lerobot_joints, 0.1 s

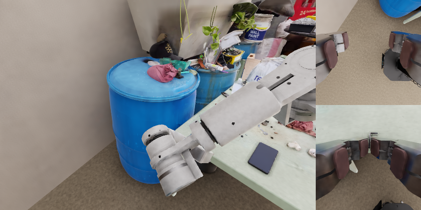R joints 7 107 148 91 76 -95 -27, 523 -211 3, 49 -49 -72, -71 -71 -1, 18. L joints -80 22 18 -103 54 -124 136, 267 511 272, 30 -2 -96, 0 -100 2, 102. Torso joints 24. Base. Camera 56 -1 578, 83 0 -56, 0 -100 0
{"right_j1.pos": 7.1, "right_j2.pos": 106.8, "right_j3.pos": 148.1, "right_j4.pos": 91.2, "right_j5.pos": 75.8, "right_j6.pos": -95.0, "right_j7.pos": -27.2, "right_grip.pos": 18, "left_j1.pos": -80.4, "left_j2.pos": 21.8, "left_j3.pos": 17.8, "left_j4.pos": -102.6, "left_j5.pos": 54.5, "left_j6.pos": -123.5, "left_j7.pos": 135.7, "left_grip.pos": 100, "t1.pos": 24.0, "forward.pos": 0.0, "left.pos": 0.0, "turn_left.pos": 0.0}

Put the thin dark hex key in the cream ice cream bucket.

{"right_j1.pos": 7.4, "right_j2.pos": 106.7, "right_j3.pos": 148.4, "right_j4.pos": 91.2, "right_j5.pos": 76.0, "right_j6.pos": -95.2, "right_j7.pos": -27.5, "right_grip.pos": 17, "left_j1.pos": -80.4, "left_j2.pos": 21.8, "left_j3.pos": 17.8, "left_j4.pos": -102.6, "left_j5.pos": 54.5, "left_j6.pos": -123.5, "left_j7.pos": 135.7, "left_grip.pos": 100, "t1.pos": 24.0, "forward.pos": 0.0, "left.pos": 0.0, "turn_left.pos": 0.0}
